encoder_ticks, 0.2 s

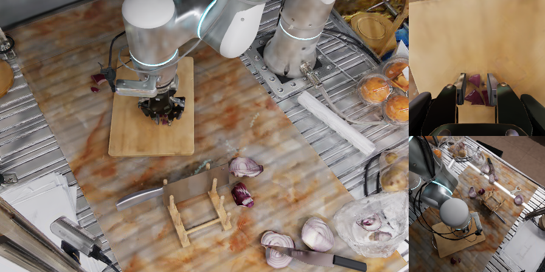R joints 18 -21 0 135 1 66 -40, 449 32 33, 0 0 -100, 84 -54 0, 28. Camera 642 543 999, -25 -38 -89, -88 48 4
2250,1810,2048,3589,2055,2799,1591,28

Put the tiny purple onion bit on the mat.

2250,1806,2049,3590,2056,2801,1590,25
